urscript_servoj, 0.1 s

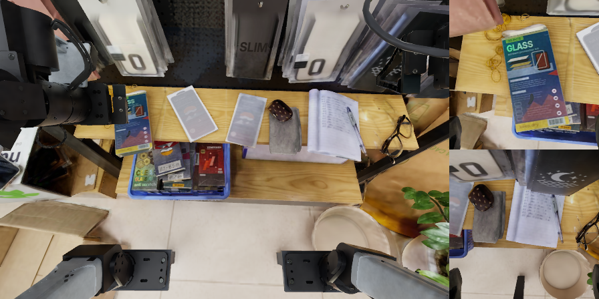R joints -13 77 99 -85 -7 -12, 273 -272 753, 46 2 -89, 2 -100 -1, 98. L joints 1 67 60 -49 -7 0, 303 255 638, 56 13 -82, 8 -99 -10, 98. Camera 53 3 1000, 40 1 -92, 1 -100 0
servoj([-0.2230, 1.3469, 1.7201, -1.4803, -0.1155, -0.2083]) # right
rq_move(0) # right
servoj([0.0147, 1.1742, 1.0496, -0.8520, -0.1165, 0.0070]) # left
rq_move(0) # left

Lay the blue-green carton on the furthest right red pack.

servoj([-0.0659, 1.1180, 0.8126, -0.5047, -0.2634, -0.0811]) # left
